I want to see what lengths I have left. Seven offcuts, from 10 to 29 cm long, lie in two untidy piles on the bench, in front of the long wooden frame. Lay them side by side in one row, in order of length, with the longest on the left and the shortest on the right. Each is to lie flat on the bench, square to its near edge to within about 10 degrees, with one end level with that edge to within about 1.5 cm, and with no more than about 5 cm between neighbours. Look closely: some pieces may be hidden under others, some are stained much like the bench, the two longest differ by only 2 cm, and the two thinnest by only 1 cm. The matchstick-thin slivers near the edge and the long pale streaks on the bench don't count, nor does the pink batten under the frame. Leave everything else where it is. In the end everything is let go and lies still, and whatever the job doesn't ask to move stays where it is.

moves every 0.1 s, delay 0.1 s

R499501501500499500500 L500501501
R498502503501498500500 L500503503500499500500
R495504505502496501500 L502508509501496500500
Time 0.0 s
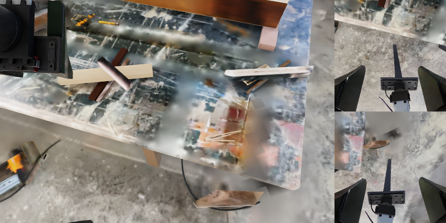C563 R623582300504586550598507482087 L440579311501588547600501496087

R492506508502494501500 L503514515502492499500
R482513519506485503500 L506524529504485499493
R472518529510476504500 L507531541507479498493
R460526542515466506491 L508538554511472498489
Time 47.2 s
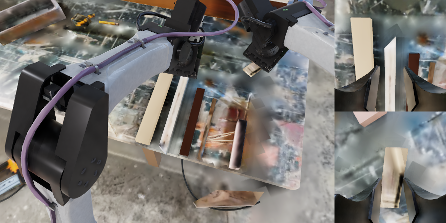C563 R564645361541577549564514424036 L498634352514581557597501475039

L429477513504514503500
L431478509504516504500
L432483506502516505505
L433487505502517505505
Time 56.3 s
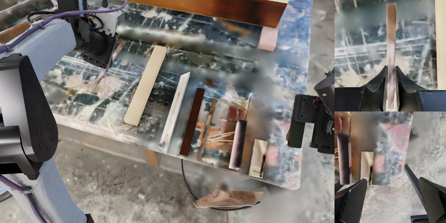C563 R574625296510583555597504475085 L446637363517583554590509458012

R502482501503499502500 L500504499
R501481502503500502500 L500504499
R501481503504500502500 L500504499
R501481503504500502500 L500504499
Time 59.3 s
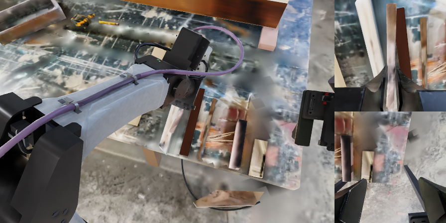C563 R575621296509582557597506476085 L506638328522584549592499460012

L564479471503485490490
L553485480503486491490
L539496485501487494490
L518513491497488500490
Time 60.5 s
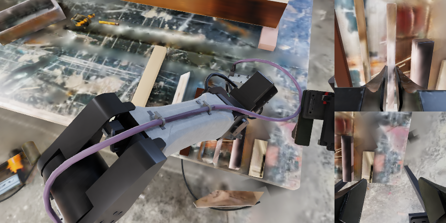C563 R575621296509582557597506476085 L528650314515588546596499472012

L503491502501497500490
L502492502501497500490
L501493501501497500490
L501493501
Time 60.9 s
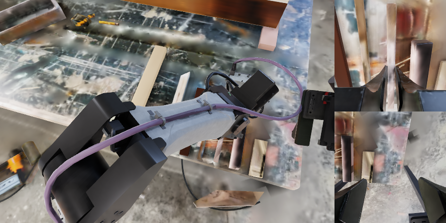C563 R575621296509582557597506476085 L529649314515587546596499473012

L500496500
L498504499499499502490
L497512498498499503490
L497515498498500503490
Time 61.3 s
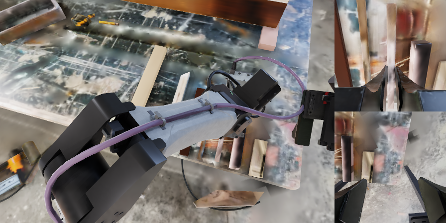C563 R575621296509582557597506476085 L529648314513587547597499474012

L497516497497500503490
L498510498498501502517
L498506498499501501517
L499503499500501500515
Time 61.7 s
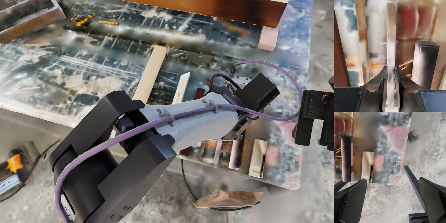C563 R575621296509582557597506476085 L528652314510589545597501475020

L499503499
L499503499
L499503499
L499503499
L499503499
L499503499
L501496500501501499500
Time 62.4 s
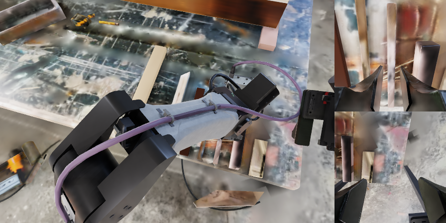C563 R575621296509582557597506476085 L528652314510589545597502475028

L503488502502500497500
L505470504505500493500
L508452506508500489500
L501442513510500488500
L495440521510500487500
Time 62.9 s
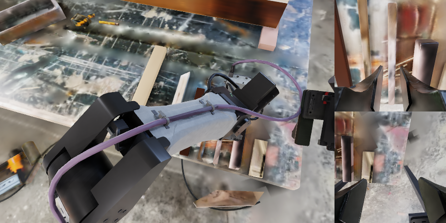C563 R575621296509582557597506476085 L528648314513587547597499475028

L474456532508501493512
L457473542505501498512
L443484549503502501518
L440485551503504501511
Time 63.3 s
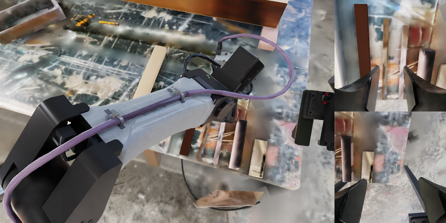C563 R575621296509582557597506476085 L519638323515583553597496478041

L441482550503506501516
L443479551505507500510
L446478552505508500516
L448478556506508500511
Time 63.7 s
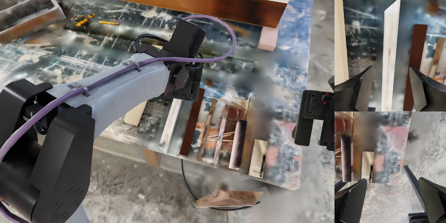C563 R575621296509582557597506476085 L495639338509585552598501481060

L456485554506508500509
L461500545503508500500
L475509531501508500500
L486507525502508498500
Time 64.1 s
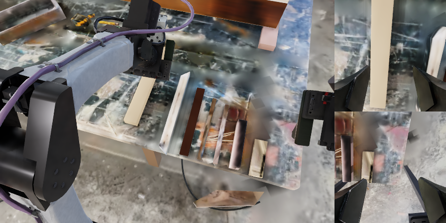C563 R575621296509582557597506476085 L477637352507584554598504481071

L496497522504507497500
L500491521506506496500
L504488519506505496500
L503489516505504497500
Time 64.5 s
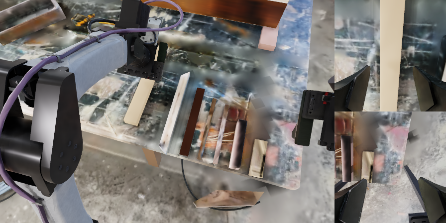C563 R575621296509582557597506476085 L474641355509585552597504477071

L503490515505503497500
L503490514504503497500
L504490513504502497500
L503491513504502497500
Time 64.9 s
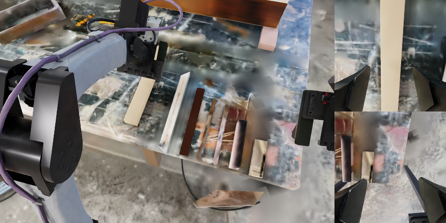C563 R575621296509582557597506476085 L474640356510584553597504476071

L502492510503502497500
L501495506502501498500
L501498503
L502500501
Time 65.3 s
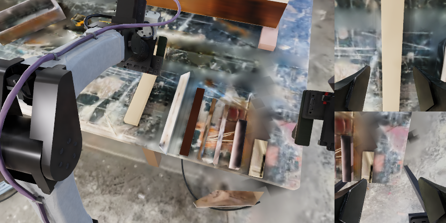C563 R575621296509582557597506476085 L474638358512583555597503474071

hold
hold
hold
hold
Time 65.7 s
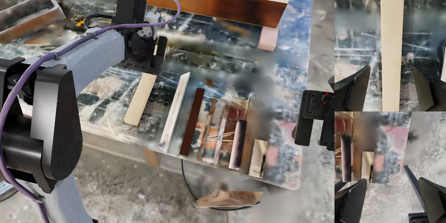C563 R575621296509582557597506476085 L474639359513582555597502474071

L500505499499500500500
L499511498497500501500
L499521496495500501500
L499529494493500502500
L498529493493500502500
L498528493493500502500
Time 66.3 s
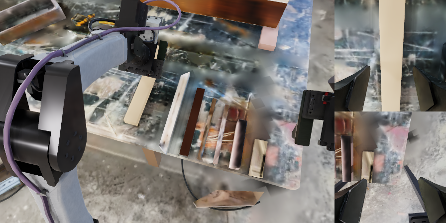C563 R575621296509582557597506476085 L474644358512585551597502474071

L498520494495500501500
L499514495496500501500
L499507496
L499504497
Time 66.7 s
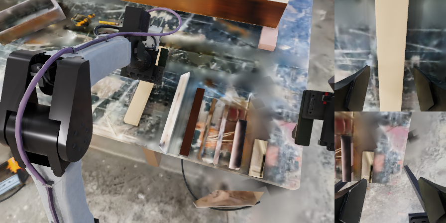C563 R575621296509582557597506476085 L474650357511587547597502474071

L499503497
L499503497
L499503497
L499503497
L499503497
L499503497
L500502498499500500460
L499502498499500500460
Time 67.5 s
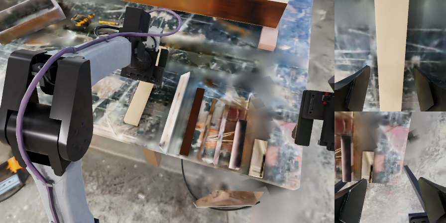C563 R575621296509582557597506476085 L474651357511588547597502474063

L499502497499500500460
L500502498499500500462
L500501498499500500462
L500501498499500500462
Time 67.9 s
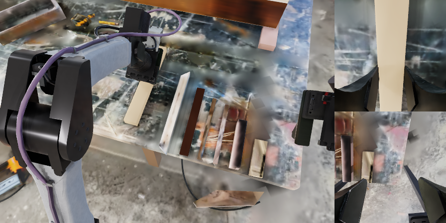C563 R575621296509582557597506476085 L474651357511588547597502474039

L500501498
L499501498
L500501498
L500501498
L500495499500500500490
L500489499502500500490
L500472502506500499490
L501455504510500498490
L502441506513500497490
L502429508516500496490
L502436508515500496490
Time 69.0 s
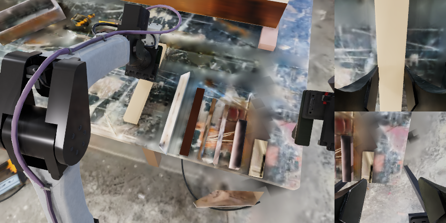C563 R575621296509582557597506476085 L474646357512586550597502474039

L501449506512500497490
L500465504509499498490
L500472503507499499490
L500473503507499499490
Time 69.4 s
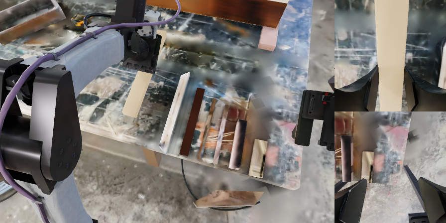C563 R575621296509582557597506476085 L475638358514582555596502474039

L500473503507499499490
L500473503507499499490
L500473503507499499490
L500475503506499499490
L499481502505499499490
L499491502
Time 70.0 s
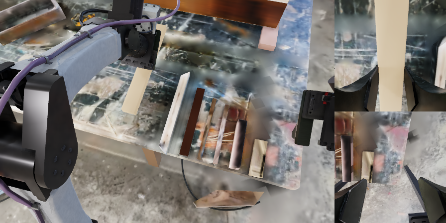C563 R575621296509582557597506476085 L475632359514579559597502474039

hold
L499503501
L499503501
L500503501
L500503501
L500503501
L500503501
L500503501
L500503501
L500502501
L500502501
L500502501
L500502501
L500502501
L500502501
L500502500
L503502496
L506501491501500500490
L515499477502500498490
